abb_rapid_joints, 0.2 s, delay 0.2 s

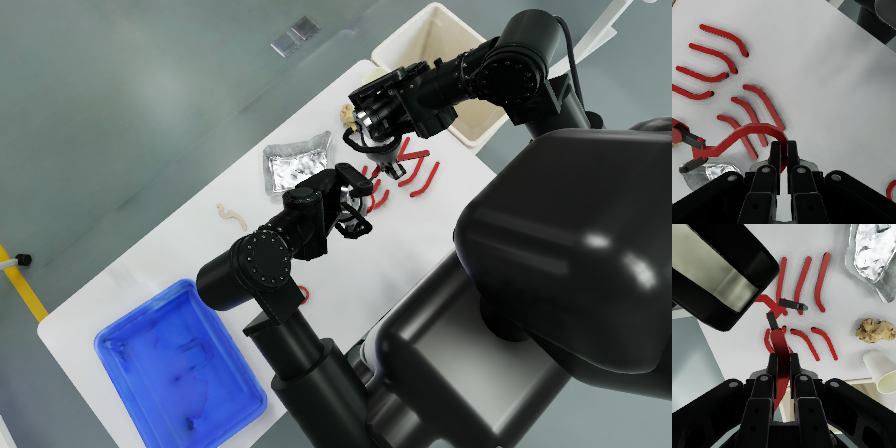R joints 128 -2 -58 91 100 -32 -33, 314 -154 275, -3 -15 -99, 99 -14 0, 13. L joints -112 -1 25 -88 -55 10 31, 271 -54 246, -5 -32 -95, -64 74 -22, 8. Camera 112 169 1121, 19 -18 -96, -67 -74 0
T_ROB_R: MoveAbsJ [128.0,-2.0,-57.9,90.6,99.6,-32.5,-33.4], vmax, fine, tool0;
T_ROB_R: g_MoveTo 13.3;
T_ROB_L: MoveAbsJ [-111.6,-1.4,25.2,-87.7,-54.7,10.0,31.4], vmax, fine, tool0;
T_ROB_L: g_MoveTo 7.7;

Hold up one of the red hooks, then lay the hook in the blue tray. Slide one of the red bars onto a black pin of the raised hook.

T_ROB_R: MoveAbsJ [127.7,-0.5,-57.1,89.9,100.9,-33.3,-32.6], vmax, fine, tool0;
T_ROB_R: g_MoveTo 0.0;
T_ROB_L: g_MoveTo 0.0;
